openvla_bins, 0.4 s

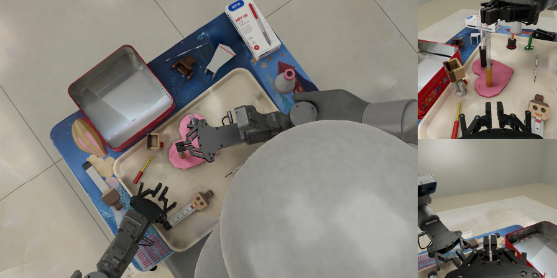R -57 16 1087, -97 23 -5, -23 -96 15, 3. L -107 116 1171, 47 -75 47, 87 49 -8, 9. Camera 1241, 0 -16 -99

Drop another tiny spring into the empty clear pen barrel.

128 129 131 128 128 128 0 128 128 128 128 128 128 30
